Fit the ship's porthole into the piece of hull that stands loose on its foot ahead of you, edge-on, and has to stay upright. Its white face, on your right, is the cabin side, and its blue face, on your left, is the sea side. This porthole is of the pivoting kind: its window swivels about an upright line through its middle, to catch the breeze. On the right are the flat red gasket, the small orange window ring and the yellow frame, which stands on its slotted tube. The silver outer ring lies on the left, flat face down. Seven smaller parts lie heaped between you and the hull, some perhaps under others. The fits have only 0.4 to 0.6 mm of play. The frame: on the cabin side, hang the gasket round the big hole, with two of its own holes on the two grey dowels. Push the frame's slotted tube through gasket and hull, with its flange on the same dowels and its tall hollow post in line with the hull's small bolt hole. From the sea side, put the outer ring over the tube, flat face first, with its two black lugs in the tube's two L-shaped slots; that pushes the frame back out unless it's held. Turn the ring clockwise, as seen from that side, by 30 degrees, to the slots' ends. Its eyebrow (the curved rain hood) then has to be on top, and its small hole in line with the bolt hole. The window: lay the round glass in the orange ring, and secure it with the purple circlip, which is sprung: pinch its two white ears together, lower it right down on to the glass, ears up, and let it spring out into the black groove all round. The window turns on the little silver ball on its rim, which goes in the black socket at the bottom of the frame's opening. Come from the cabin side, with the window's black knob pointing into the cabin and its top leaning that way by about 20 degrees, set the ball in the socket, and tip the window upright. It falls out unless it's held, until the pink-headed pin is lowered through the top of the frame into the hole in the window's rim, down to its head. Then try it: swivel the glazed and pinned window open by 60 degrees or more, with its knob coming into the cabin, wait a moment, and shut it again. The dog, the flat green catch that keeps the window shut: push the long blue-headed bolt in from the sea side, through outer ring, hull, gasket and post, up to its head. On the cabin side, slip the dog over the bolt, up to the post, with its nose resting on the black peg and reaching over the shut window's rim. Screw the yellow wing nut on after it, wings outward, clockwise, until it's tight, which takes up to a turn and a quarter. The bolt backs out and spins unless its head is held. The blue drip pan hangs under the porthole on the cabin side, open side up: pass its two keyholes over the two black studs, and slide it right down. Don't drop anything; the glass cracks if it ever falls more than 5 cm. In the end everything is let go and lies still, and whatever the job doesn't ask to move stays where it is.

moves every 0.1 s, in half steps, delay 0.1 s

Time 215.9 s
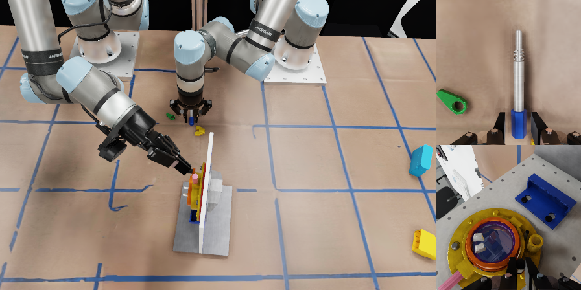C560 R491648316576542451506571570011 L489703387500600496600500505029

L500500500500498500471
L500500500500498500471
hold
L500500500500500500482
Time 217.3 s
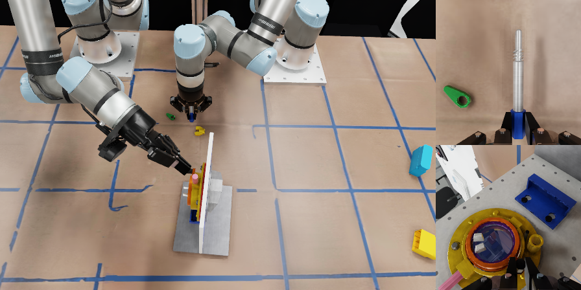C560 R491648316576542451506571570011 L489697387500600497600500506016

L498486498
L498492498
L498494498
L498496498
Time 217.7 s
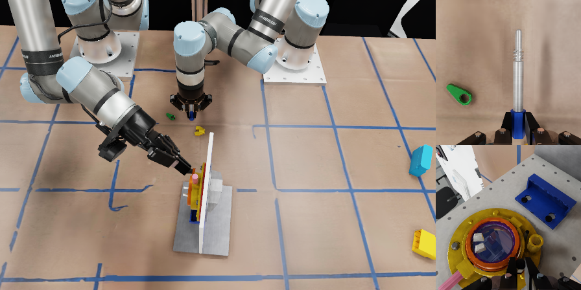C560 R491648316576542451506571570011 L489696387500600497600500506016

hold
hold
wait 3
L500500500500470500490
L500500500502440502490
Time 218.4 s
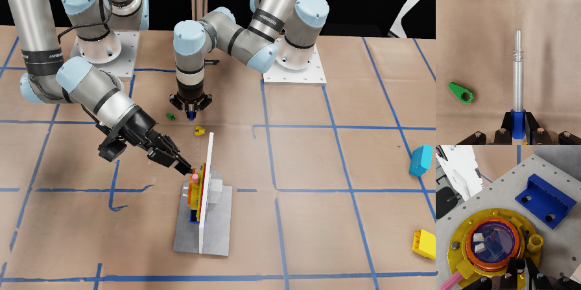C560 R491648316576542451506571570011 L489695387500600496600500507016

L500500500502412502490
L500502500502394502490
L500502500500384504490
L500502500500378504490
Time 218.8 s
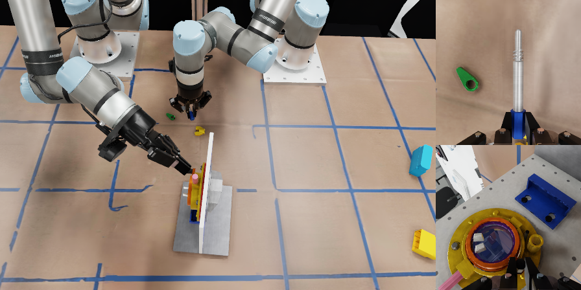C560 R491648316576542451506571570011 L489695387500600497591501542016

L502502500500406502490
L502504502500436502490
L502506502502464498490
L502510502502482496490
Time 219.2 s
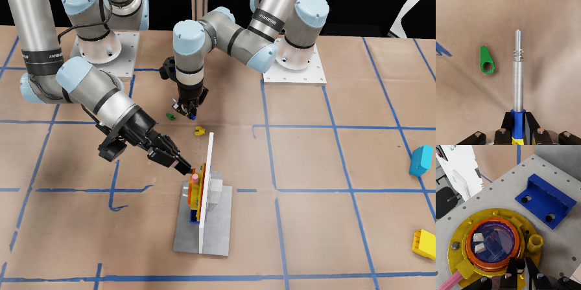C560 R491648316576542451506571570011 L489695386500600496569503572016

L502516502504492494490
L502522502502496496490
L502522502
L502524502
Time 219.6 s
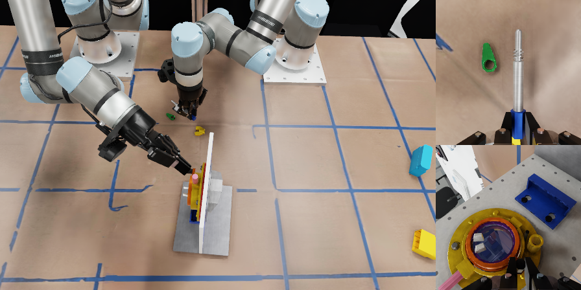C560 R491648316576542451506571570011 L489696387502600498567501574016

L500524502
L502526504
L502520504
L502520504
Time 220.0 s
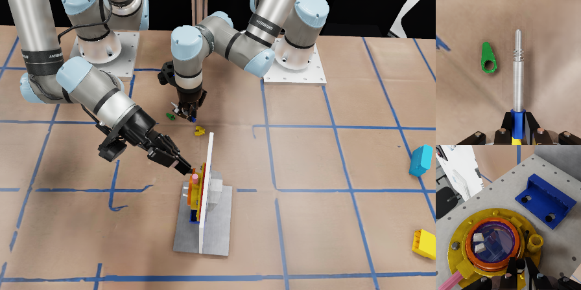C560 R491648316576542451506571570011 L489699386502600497567501575016

L502518504
L502520504
L502516504
L502516504
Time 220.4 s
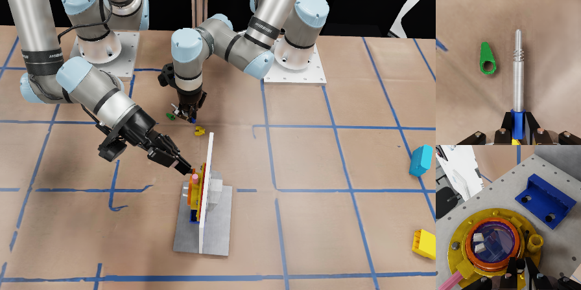C560 R491648316576542451506571570011 L489700386502600497567501575016

L502516504
L502512504
L502510504
L502508502
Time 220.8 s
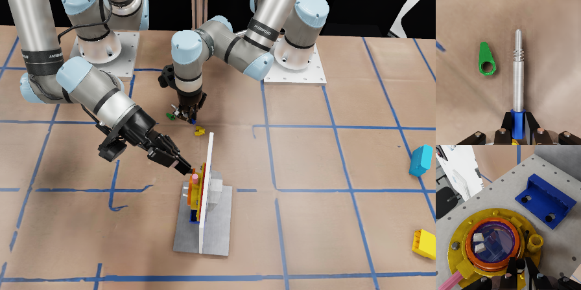C560 R491648316576542451506571570011 L489702386502600497567501575016

L502506502502500498515
L502506502502500498515
L502504502502500498515
L502502502500500498515
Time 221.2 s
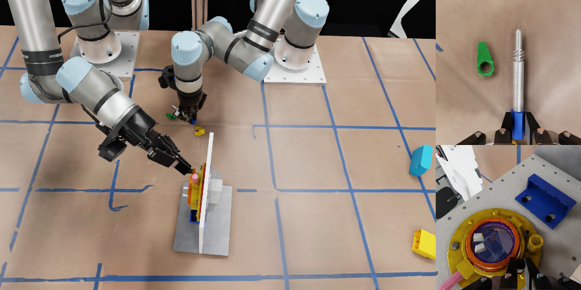C560 R491648316576542451506571570011 L489702387502600498567500575017

L500500500500500500514
hold
L500498500504500504500
L500498500508500510500
L500496500518500520500
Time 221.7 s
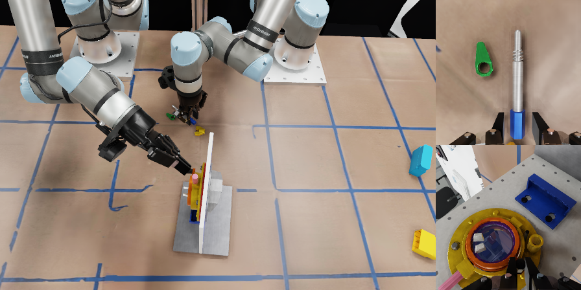C560 R491648316576542451506571570011 L489703387502600499567500574031

L502496498526500530500
L502494498534500538500
L502492498538500544500
L502492498540498548500
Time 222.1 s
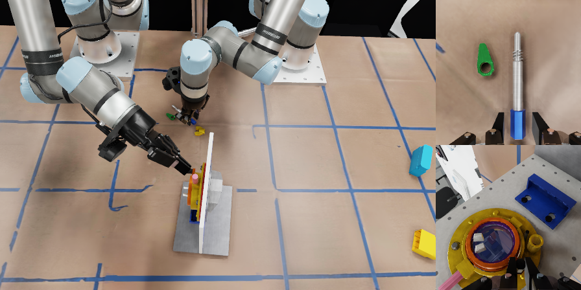C560 R491648316576542451506571570011 L489702387490599510567499574031

L502490498542498550500
L502490498542498550500
L502492498544500550500
L502492498544500550500
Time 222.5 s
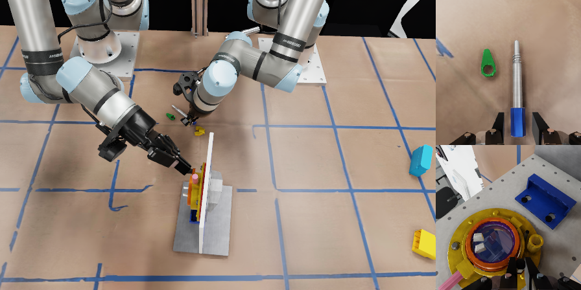C560 R491648316576542451506571570011 L489702387470591527567499575031

L502492496542500550500
L502490494542498550500
L502492494542498550500
L502492494532498538500
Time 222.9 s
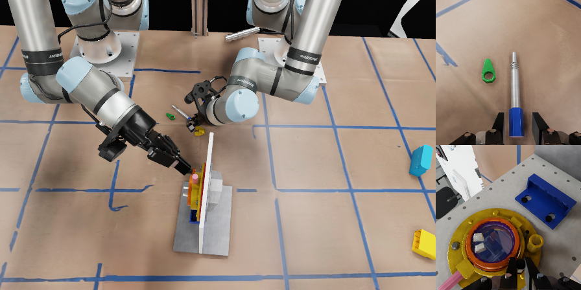C560 R491648316576542451506571570011 L489701387453577543567499574031

L502494494522498526500
L502496494512498516500
L500498496506500508500
hold
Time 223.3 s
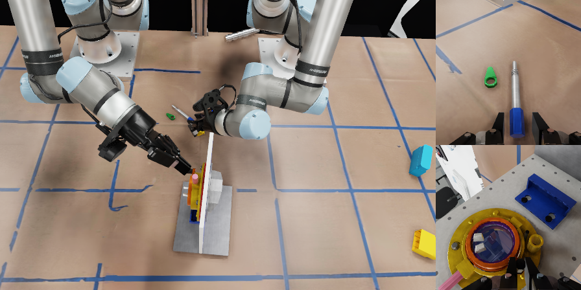C560 R491648316576542451506571570011 L489700387445567550567499575031

hold
hold
hold
hold
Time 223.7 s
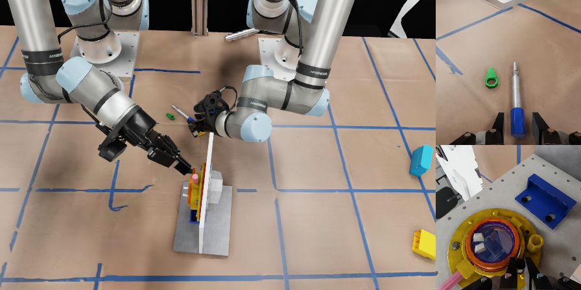C560 R491648316576542451506571570011 L489700386445566550567500574031

hold
hold
L502502498
L504504498
L504504498
L504502498
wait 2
L500500500498500500470
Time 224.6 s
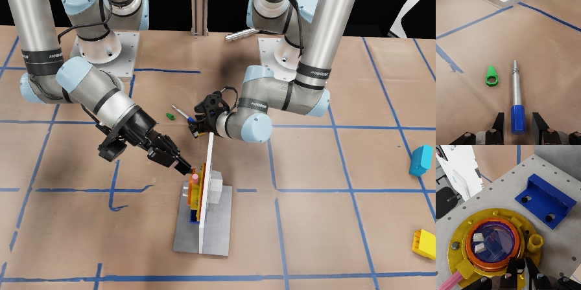C560 R491648316576542451506571570011 L490701386445567550567500574031

L500500500498500500470
L500500500498500500470
hold
L500500502500500500480
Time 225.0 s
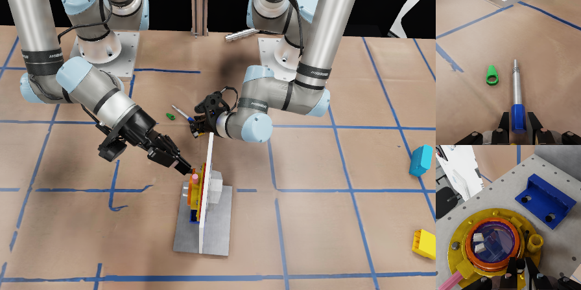C560 R491648316576542451506571570011 L490701386445567549567500574016

L500498502500500500485
L500498502500500500485
L500498502500500500485
L500494500
L500490500
L500480500
L498470500
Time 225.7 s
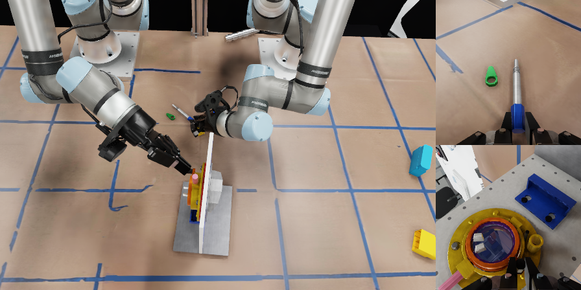C560 R491648316576542451506571570011 L490700386445567549567500574016

L498460498
L498454498
L498452498
L498452498
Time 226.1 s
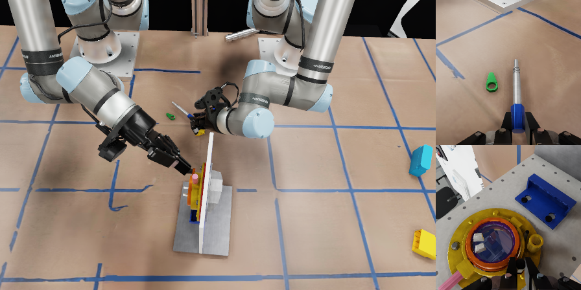C560 R491648316576542451506571570011 L490695386445567549567500574016

L498464498
L498476498
L500486498
L500492498
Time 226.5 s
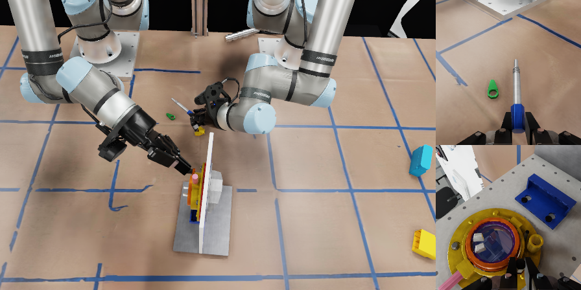C560 R491648316576542451506571570011 L490691386445567549567500574016

L500496498
hold
hold
hold
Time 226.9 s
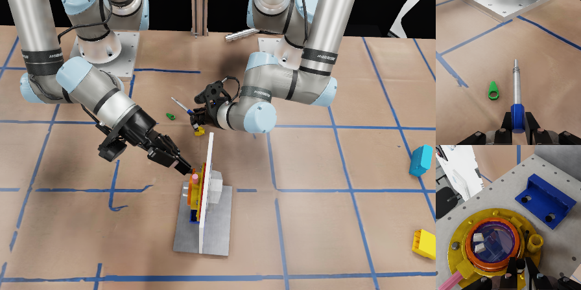C560 R491648316576542451506571570011 L490690386445567549567501574016

hold
L514490474502494500490
L552454412502478498490
L612404334504456496490
L606408346504460496490
L662368304504444492490
L630396354504458494490
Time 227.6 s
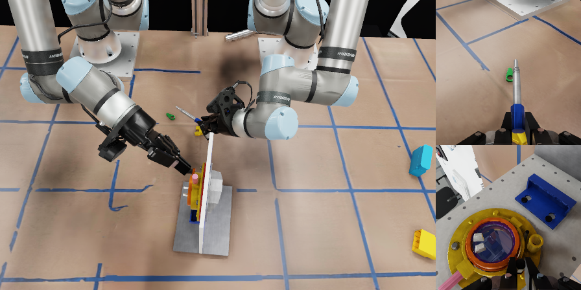C560 R491648316576542451506571570011 L501681369439567541555499584016

L676366336504446492490
L638396380504460494490
L662380380504454494490
L646392404504460496490
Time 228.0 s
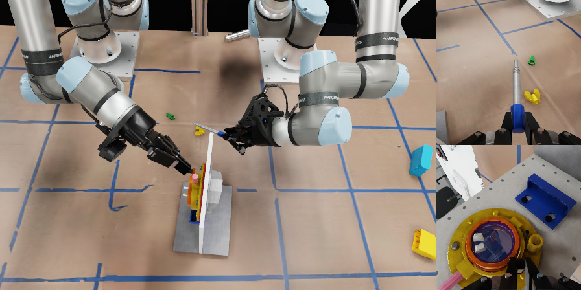C560 R491648316576542451506571570011 L519667351434568530538496593016

L612418430504470496490
L576446456502480498490
L542470478502488498490
L522484490
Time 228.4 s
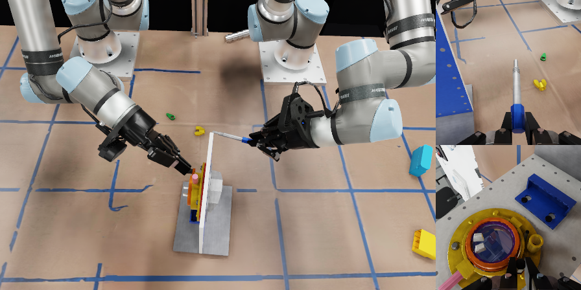C560 R491648316576542451506571570011 L532658343431569523526495596016

L510492496
L506496498
hold
hold
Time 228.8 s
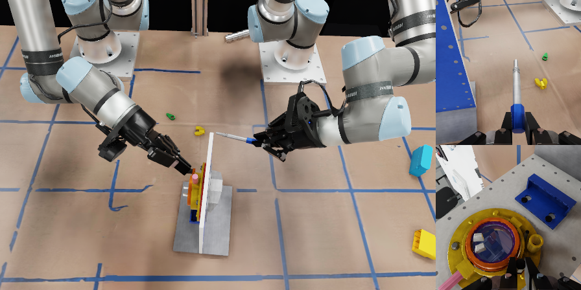C560 R491648316576542451506571570011 L533657342431569522525494597016

hold
hold
L500504434496488504490
L506508312492466514490
L512510252490456520490
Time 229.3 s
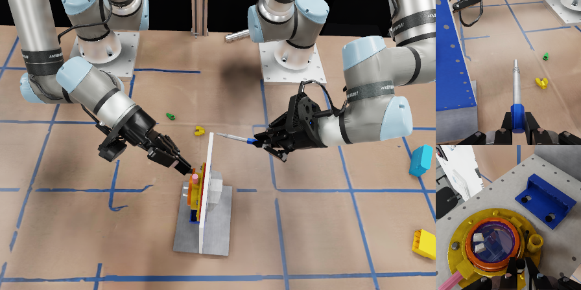C560 R491648316576542451506571570011 L533656338430569519522495597016

L512510282490460518490
L510508344494472514490
L506506412496484508490
L502504456498492504490
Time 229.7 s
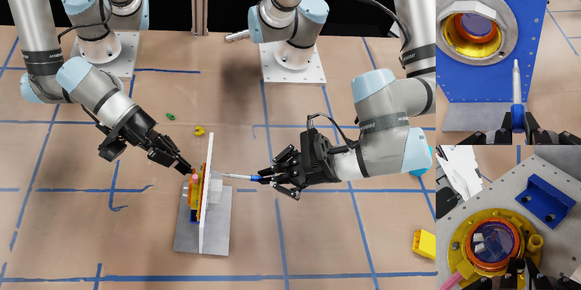C560 R491648316576542451506571570011 L535657313424564505507500600016

L500504480
L500504490
L500502496
hold
